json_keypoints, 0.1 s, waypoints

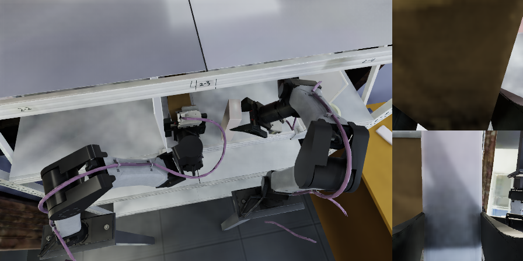R 241 -233 147, 18 68 -71, -98 17 -8, 62. L 281 -64 166, 100 2 0, 2 -100 -8, 74. Camera -98 -46 808, 44 -8 -90, -18 -98 0
{"right": {"points": [219.0, -314.8, 232.4, 281.2, -240.2, 150.9, 200.5, -225.9, 143.9]}, "left": {"points": [161.4, -66.5, 166.7, 282.5, -110.4, 162.7, 280.3, -17.1, 170.0]}}

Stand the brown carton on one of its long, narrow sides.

{"right": {"points": [218.6, -315.8, 231.8, 261.8, -237.1, 149.3, 220.3, -229.9, 145.3]}, "left": {"points": [117.1, -79.2, 181.5, 234.1, -132.8, 177.6, 239.4, -39.6, 175.0]}}
